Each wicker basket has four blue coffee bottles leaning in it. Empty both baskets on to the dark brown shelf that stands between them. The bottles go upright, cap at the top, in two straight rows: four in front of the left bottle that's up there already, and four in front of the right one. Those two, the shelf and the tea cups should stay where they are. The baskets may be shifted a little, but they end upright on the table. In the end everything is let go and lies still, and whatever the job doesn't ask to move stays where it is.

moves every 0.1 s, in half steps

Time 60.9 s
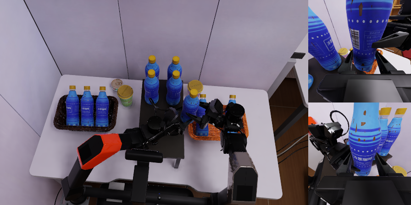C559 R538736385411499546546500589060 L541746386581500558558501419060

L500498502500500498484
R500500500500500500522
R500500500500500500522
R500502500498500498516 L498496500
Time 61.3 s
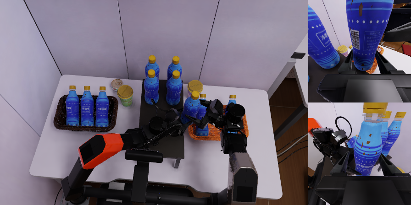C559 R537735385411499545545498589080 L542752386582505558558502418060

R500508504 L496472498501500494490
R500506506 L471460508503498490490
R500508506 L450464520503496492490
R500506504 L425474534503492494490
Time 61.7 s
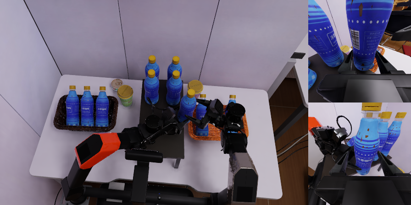C559 R537735384411499545545499589082 L536750389581503559559502419060

R500506504 L413480539501490494490
R500504502 L432496528501488494490
L455508514503488494490
L484516501502494496490
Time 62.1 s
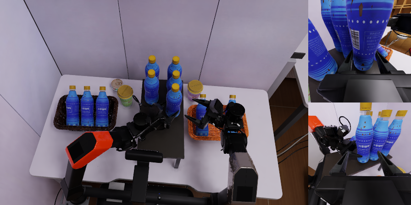C559 R537735385411500545545499589082 L525751395576500566566501424060

L500520496
L504508498
L502500496
L502496496
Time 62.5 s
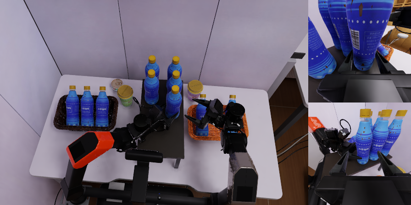C559 R537735385411500545545499589082 L525753395575500566566501425060

L502494496
L502494496
L502494496
L502496496
L502496498
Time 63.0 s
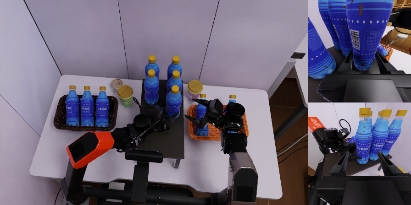C559 R537735385411500545545499589082 L525753395576500565565501424060

hold
hold
hold
L500498500500500500514
R500498500 L500498500500500500514
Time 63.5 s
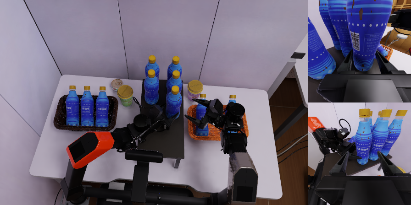C559 R537735385411500545545499589082 L525750395576497565565500424067

L500498500500500500510
L504532500495502508500
L506540501495502510500
L504530502497500508500
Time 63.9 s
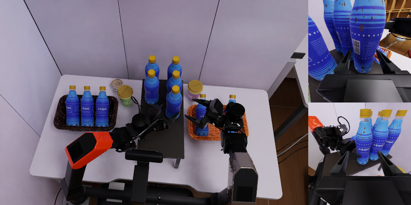C559 R537735385411500545545499589082 L524749395576496565565500424073

R502506502496502498500 L485512489
R504514504492502497500 L470498474498500502500
R511522507484504495500 L442480449496498502500
R515530511477508492500 L422460430498498502500
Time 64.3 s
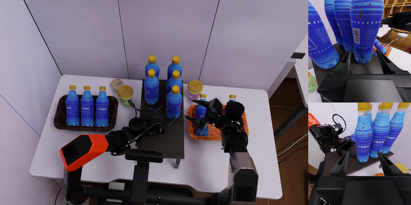C559 R538739385412506546547505588082 L518752389575502566566501425073

R523540516469512489500 L395464441493490507500
R527548516463514489500 L376476462487482513500
R534554517459518487500 L371498497481474518500
R535558515459518487500 L372512525478468520500
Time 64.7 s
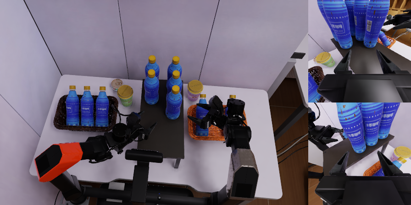C559 R544748388418527551557521580082 L496752384564519574576501435073

R539556515459520489500 L371526541474462520500
R541558513459522489500 L375532543472460520500
R543556510459524489500 L374532535471460518500
R543556508459524489500 L372532531469460517500
